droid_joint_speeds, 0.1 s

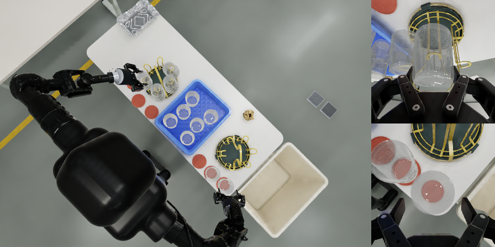R joints 35 -69 -7 66 -112 -15 34, 244 -424 127, 33 28 -90, 65 -76 0, 86. L joints 3 52 -49 -87 128 2 -10, 334 278 195, 55 -26 -79, 43 90 0, 68. Camera 211 -150 1388, 9 9 -99, 72 -70 0

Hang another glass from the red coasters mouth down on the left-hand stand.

[0.00, 0.00, 0.00, 0.00, 0.00, 0.00, 0.00, 0.00, -0.09, -0.20, 0.08, 0.27, 0.12, 0.08, -0.05, 0.37]
